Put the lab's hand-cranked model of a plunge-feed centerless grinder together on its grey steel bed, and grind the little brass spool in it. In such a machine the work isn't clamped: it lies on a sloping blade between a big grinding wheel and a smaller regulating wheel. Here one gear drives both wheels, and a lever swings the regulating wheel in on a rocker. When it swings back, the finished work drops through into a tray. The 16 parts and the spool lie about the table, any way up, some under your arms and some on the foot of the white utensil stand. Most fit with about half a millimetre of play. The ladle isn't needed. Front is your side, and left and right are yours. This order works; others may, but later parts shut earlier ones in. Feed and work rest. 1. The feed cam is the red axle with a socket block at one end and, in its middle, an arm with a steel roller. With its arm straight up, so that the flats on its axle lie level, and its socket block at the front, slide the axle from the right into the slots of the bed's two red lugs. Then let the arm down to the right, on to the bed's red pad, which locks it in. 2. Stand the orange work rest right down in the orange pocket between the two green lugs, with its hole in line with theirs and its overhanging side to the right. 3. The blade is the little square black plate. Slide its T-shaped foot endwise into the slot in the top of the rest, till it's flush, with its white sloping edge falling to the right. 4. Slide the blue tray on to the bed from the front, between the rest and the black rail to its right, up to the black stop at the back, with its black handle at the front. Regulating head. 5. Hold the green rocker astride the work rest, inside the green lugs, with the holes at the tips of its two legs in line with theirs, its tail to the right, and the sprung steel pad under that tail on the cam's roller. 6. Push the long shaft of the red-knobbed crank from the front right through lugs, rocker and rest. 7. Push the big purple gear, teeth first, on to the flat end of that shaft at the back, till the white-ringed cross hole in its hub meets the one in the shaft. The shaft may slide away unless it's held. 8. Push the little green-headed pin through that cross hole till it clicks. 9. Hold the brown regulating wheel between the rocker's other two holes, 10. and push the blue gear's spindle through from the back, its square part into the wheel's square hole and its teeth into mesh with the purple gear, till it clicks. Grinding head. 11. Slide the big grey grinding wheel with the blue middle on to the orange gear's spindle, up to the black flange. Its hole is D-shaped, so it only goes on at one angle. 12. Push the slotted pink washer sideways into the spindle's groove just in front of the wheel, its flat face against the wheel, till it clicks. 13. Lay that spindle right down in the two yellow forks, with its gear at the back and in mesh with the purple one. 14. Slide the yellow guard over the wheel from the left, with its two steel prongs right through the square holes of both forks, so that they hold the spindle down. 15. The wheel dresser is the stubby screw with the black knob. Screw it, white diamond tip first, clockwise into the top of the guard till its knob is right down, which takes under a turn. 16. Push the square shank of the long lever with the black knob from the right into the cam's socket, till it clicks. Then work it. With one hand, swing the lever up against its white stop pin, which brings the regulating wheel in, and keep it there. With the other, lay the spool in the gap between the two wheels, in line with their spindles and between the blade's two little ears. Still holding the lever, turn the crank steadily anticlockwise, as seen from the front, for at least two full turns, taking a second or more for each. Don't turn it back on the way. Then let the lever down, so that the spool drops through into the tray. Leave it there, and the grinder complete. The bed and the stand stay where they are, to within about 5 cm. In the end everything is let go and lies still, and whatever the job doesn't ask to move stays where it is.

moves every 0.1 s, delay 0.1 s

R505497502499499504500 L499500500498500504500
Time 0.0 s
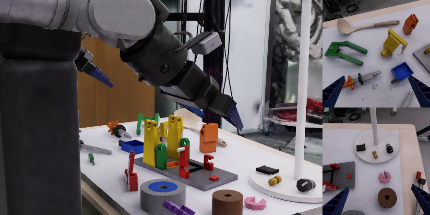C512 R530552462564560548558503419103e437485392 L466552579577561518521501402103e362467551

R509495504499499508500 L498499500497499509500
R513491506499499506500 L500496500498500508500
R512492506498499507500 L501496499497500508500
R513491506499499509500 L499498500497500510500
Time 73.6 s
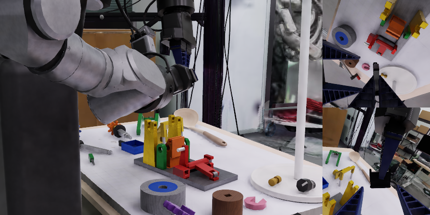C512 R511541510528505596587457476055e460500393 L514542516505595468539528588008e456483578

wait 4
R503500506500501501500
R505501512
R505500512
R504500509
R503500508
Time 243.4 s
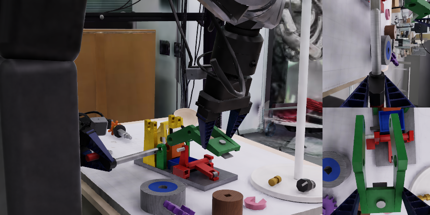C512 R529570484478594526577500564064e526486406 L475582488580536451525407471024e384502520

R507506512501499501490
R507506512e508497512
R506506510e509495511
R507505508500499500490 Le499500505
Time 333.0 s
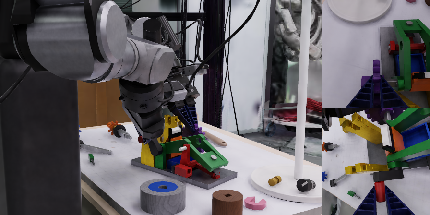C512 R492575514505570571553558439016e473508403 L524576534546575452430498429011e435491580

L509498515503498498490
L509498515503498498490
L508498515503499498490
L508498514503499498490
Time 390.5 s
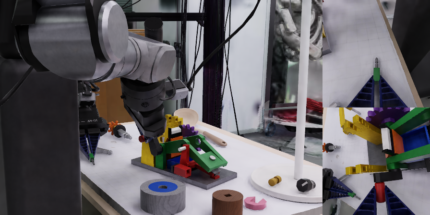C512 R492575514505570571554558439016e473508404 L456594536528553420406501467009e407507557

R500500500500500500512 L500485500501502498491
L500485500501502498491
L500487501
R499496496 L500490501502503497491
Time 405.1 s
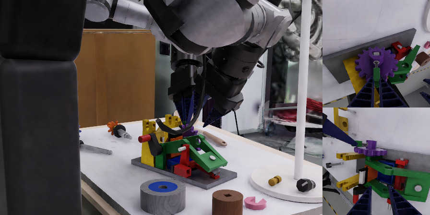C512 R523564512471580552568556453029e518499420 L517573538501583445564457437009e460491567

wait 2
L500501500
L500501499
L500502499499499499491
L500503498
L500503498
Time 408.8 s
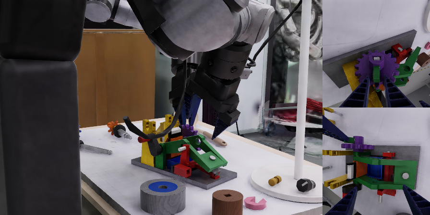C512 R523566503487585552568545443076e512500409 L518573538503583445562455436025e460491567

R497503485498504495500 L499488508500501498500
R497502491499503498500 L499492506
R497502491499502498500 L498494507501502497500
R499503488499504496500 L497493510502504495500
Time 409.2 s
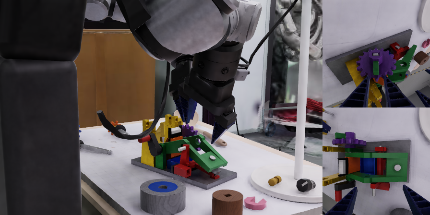C512 R523567498494586551568540439076e508500403 L518570541505584445559454434025e457490570

R497504485498505495500 L497492513503504494500
R496504485498504495500 L498492513503503495500
R496504485499504496500 L498492513502504495500
R497503490499503497500 L499494509501503496500
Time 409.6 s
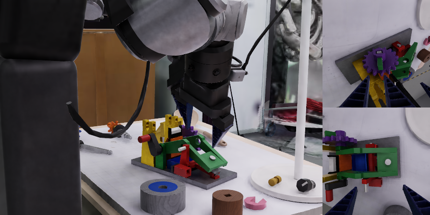C512 R523568493503587549567535434076e504500400 L517567545507585448552452429025e453489574

R497502489499503497500 L496495509502502496500
R498502487499504496500 L494494510502503495500
R497504484499505495500 L493494513503504494500
R497504486499505495500 L493494512503504494500
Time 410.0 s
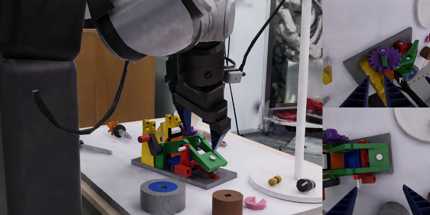C512 R523569489512587548565530430076e498500395 L516565549511586450546451425025e449489577

R495504485498505496500 L493494513503504495500
R496502491499503498500 L496497508502502497500
R496502492500502498500 L494498507502502497500
R499503489500504496500 L490498508503504495500
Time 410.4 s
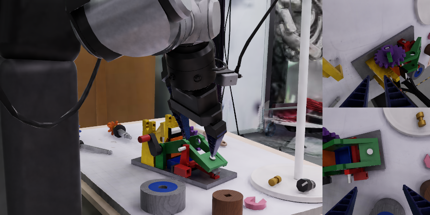C512 R522571484519587545562525426076e492500392 L513563553514587453539452421025e443488580

R497504485499505496500 L488497511503504495500
R495504486499505496500 L487497509503504495500
R496504487499505495500 L488497509503504495500
R496503491499503497500 L492498506502503497500
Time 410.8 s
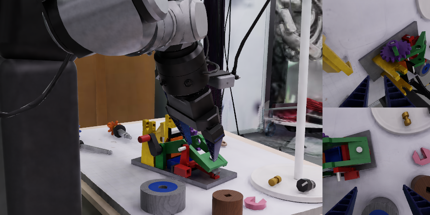C512 R523572477530585542558518421076e484499389 L508562556518588456529453417025e436487583

R496502491499503498500 L492499506502503496500
R498502489500504496500 L489499507503504495500
R496504486500504496500 L485499508504504496500
R495504486499505496500 L487498508504504495500
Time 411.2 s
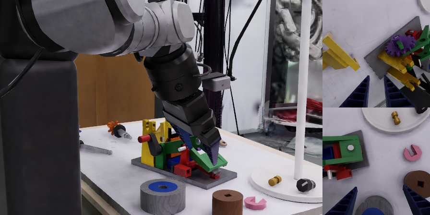C512 R522573473537584540555515418076e477498387 L504562559520589459522455413025e429486585

R496504486499505495500e473497499 L487498508503504495500
R496503492500503498500 L490499505502502497500
R497504489499503498500 L491499505503502497500
R500503487499504495500 L489499506504504496500
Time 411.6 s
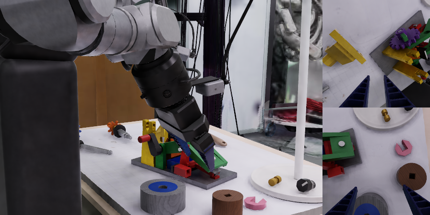C512 R522574469543582537552511415076e469497386 L500562561523589461516457411025e423484586

R496505485499505495500 L486499507504505496500
R496505485499505496500 L485499507503504495500
R496505485499505496500 L486499508504504495500
R498504489500503497500 L490500505503502498500
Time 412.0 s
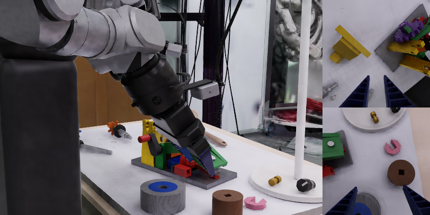C512 R522575464552579534547507412076e461495386 L495561563527590465507462408025e416482587

R497505489500503498500 L491499504503503497500
R500504487499505496500 L488499506503504496500
R498505485499505495500 L485500507504504496500
R497506485499505495500 L486499506504504496500
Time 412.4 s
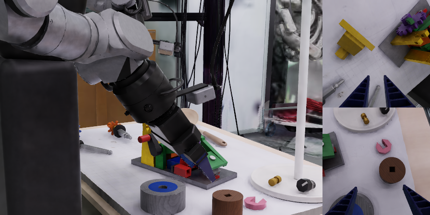C512 R522576459559575530542503409076e453493387 L490561565530590468499467406025e409479587

R497507484499505496500 L485499506504504496500
R497504489500503498500 L490500505503503498500
R501505494499502499500 L490500504503503498500
R505507498e495504508 L488499505504504496500
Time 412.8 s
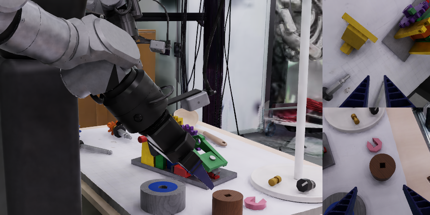C512 R521578455564572527538501407076e447491389 L486561567532590470494471405025e404476587

R506508499500501498500 L484500506505504496500
R506508498 L485500506505504497500
R505509497500502499500 L485500505504504497500
R505505499 L490500504503503497500
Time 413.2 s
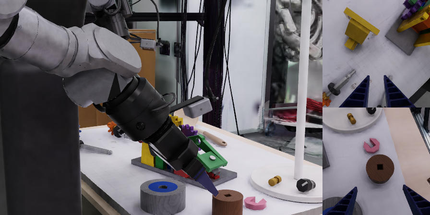C512 R524582454566571525536500407076e446493392 L481561569536590475485478403025e397472587

R502502500 L489500504503503498500
L488500505504504497500
L485500505505504497500e484491495
L485500505505504497500
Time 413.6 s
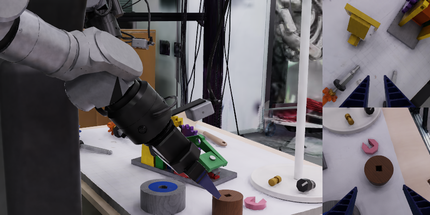C512 R524582454566571525536500407076e446494393 L477562571538589477480484403025e393468586

L486500505505504496500
L490500504503503498500
L489501502503503499500
Re504500496 L488500504505504497500
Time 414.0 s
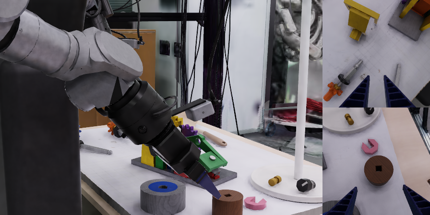C512 R525582454566571525535500406076e446494393 L472562572541589481474491404025e387464584

Re504500496 L484501504505504497500
L484501504505504497500
L485501504505504497500
L490501502503503498500
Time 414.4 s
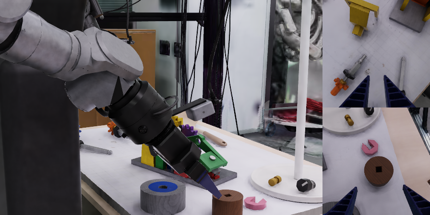C512 R525582454566570525535500406076e447494393 L467562574544588485469499405025e384460583

L490501502503503499500
L487501504505504498500
L484502503505504497500
L484502503505504497500
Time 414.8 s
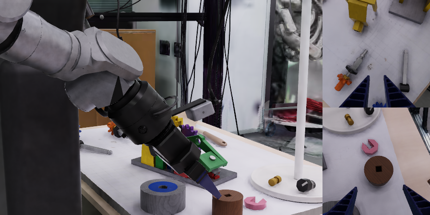C512 R525582454566571525535500406076e447494393 L461563575547587488463507407025e380457581

L485502503505504498500
L490501502503503499500
L490501501503503499500
L488502503505504498500
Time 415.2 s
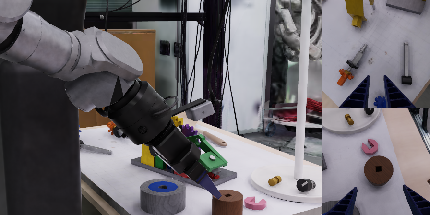C512 R525582454566571525535500406076e447494393 L457564576549587490459513410025e377455579

L485503502506504497500
L485503502505504497500
L484503502505503498500
L489502502504502499500e491500491
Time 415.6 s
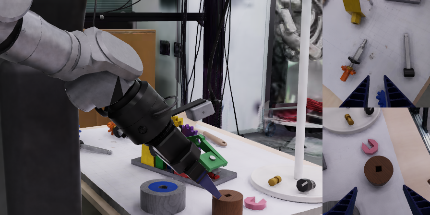C512 R525582454566571525535500406076e447494393 L451565577552585495453523415025e373453575

L490503500503502499500
L489503501505503498500
L484505501506503498500
L484504501506503498500
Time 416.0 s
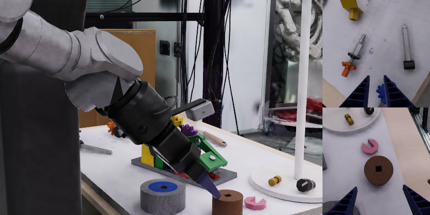C512 R525582454566571525535500406076e447494393 L447566577554584497451529418025e370454571

L485504502506504498500
L490503502503502499500
L489504500503502499500
L487505499505503499500
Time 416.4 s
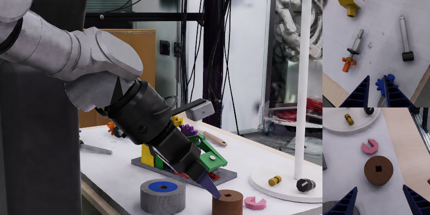C512 R525582454566571525535500406076e447494393 L443567577557582501447537424025e366454566

L483507499505503499500
L485506500506503498500
L484506500506503499500
L489504499503502499500
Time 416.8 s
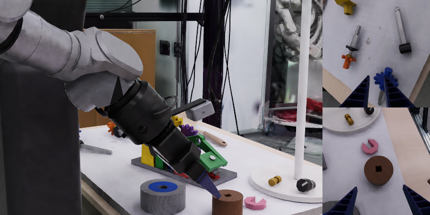C512 R525582454566571525535500406076e447494393 L438569577559581505445544429025e364455561

L490504500503502499500
L489505500505503499500
L487505499504502500500
L489505499504502500500
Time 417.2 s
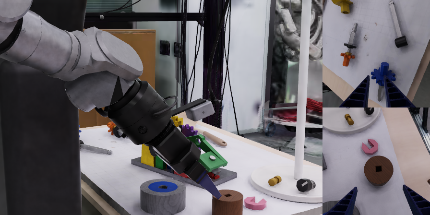C512 R525582454566571525535500406076e447494393 L433571577560579508443550435025e362456557

L490504500504502499500
L490504500503501499500
L491504500503501500500
L493503499502502500500
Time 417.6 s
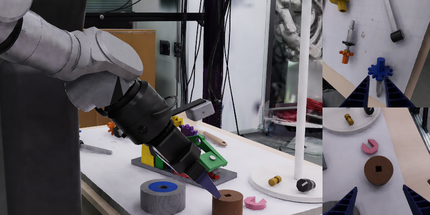C512 R525582454566571525535500406076e447494393 L430572577562578510442554439025e360457554

L494502500502501500500
L496504501e498504494
L499504501
L501504503501501500500
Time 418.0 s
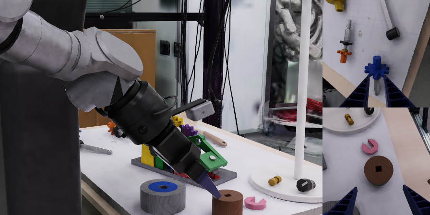C512 R525582454566571525535500406076e447494393 L429574576562578511441555441025e360459552

L501504502
L501505501
L501505501501500500500
L502504500e499507494
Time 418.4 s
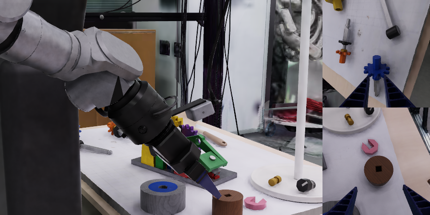C512 R525582454566571525535500406076e447494393 L429575577562578511441556442025e360460552

L501504500501500500500
L501504503
L501504503502501499500
L502504501
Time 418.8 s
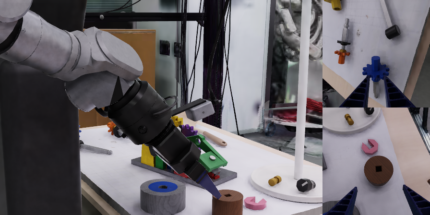C512 R525582454566571525535500406076e447494393 L430577577562577512440557443025e360463551

L500503500
hold
hold
hold
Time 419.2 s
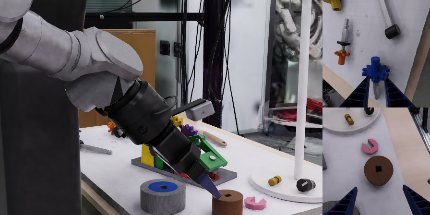C512 R525582454566571525535500406076e447494393 L430578577563577512440558444025e361464550

hold
R503504501500499500500 L504504501500500500511
R506508502 L507507502499500500511
R508510503500498500500 L508508503499500500506
R508509503 L506508503
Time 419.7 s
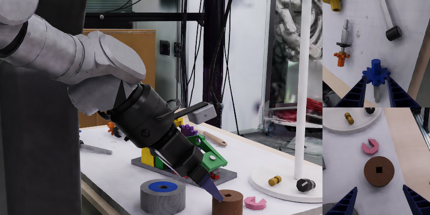C512 R526584455566571526537500407076e449495393 L432580577563577512441557444034e361466551

R507507502500498500500 L505507502
R505506501 L504506502
R505505501 L504505501
R505505502 L503505501
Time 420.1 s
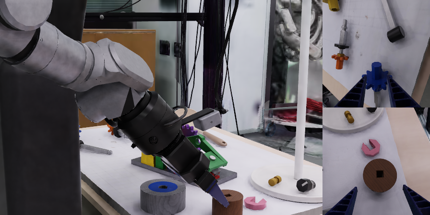C512 R528587456565571527539500408076e452497393 L434582578563577511440557444035e363469553

R505505502 L503505501
R505504502 L503505501
R504504502 L503505501
R504504502 L502504501
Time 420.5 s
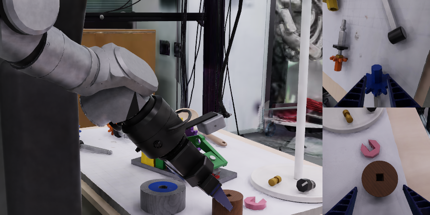C512 R530589456565571527539500408076e454498394 L436584578563577511441557444035e364471553

R504504502 L502504501
R504503502 L502504501
R503503502 L502503501
R503503502 L502503501
